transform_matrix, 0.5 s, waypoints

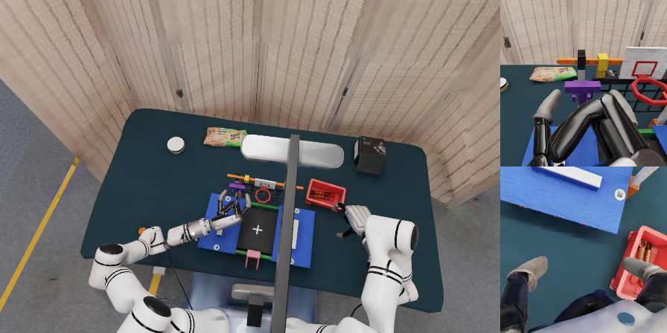R 374 -268 163, 9 40 -91, 97 17 17, 77, tips 13 80 138, 5 147 152, -8 77 94, -25 82 78, -43 75 77. L 420 99 208, 96 -11 -26, -11 -99 2, 65, tips 24 85 130, 44 140 145, 34 76 79, 51 74 70, 61 80 51. Camera 14 26 1205, 46 3 -89, 10 -99 2
right matrix: -0.222 0.971 0.094 0.374 0.901 0.167 0.399 -0.268 0.372 0.173 -0.912 0.163; gripper: 0.077; thumb: 0.013 0.080 0.138; index: 0.005 0.147 0.152; middle: -0.008 0.077 0.094; ring: -0.025 0.082 0.078; little: -0.043 0.075 0.077
left matrix: 0.261 -0.110 0.959 0.420 -0.005 -0.994 -0.113 0.099 0.965 0.025 -0.260 0.208; gripper: 0.065; thumb: 0.024 0.085 0.130; index: 0.044 0.140 0.145; middle: 0.034 0.076 0.079; ring: 0.051 0.074 0.070; little: 0.061 0.080 0.051

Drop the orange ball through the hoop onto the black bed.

right matrix: -0.222 0.971 0.094 0.374 0.902 0.167 0.399 -0.268 0.372 0.174 -0.912 0.163; gripper: 0.080; thumb: 0.013 0.081 0.137
left matrix: 0.311 -0.071 0.948 0.408 0.019 -0.997 -0.081 0.116 0.950 0.043 -0.309 0.233; gripper: 0.045; thumb: 0.022 0.090 0.125; index: 0.044 0.129 0.144
